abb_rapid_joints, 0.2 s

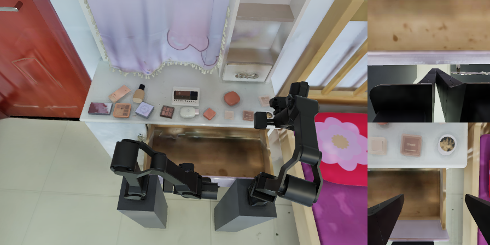R joints -17 72 56 -58 -5 -16, 252 -291 122, 30 0 -95, 0 -100 0, 84. L joints -92 93 28 -27 -22 -93, 57 40 -51, 37 1 -93, 1 -100 0, 0. Camera -193 48 876, 51 2 -86, 4 -100 1
T_ROB_R: MoveAbsJ [-16.8,72.0,56.4,-57.7,-5.2,-16.1], vmax, fine, tool0;
T_ROB_R: g_MoveTo 83.5;
T_ROB_L: MoveAbsJ [-92.0,92.9,28.2,-26.6,-21.8,-92.8], vmax, fine, tool0;
T_ROB_L: g_MoveTo 0.0;

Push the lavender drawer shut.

T_ROB_R: g_MoveTo 85.6;
T_ROB_L: MoveAbsJ [-89.7,92.3,27.3,-24.8,-22.5,-90.2], vmax, fine, tool0;
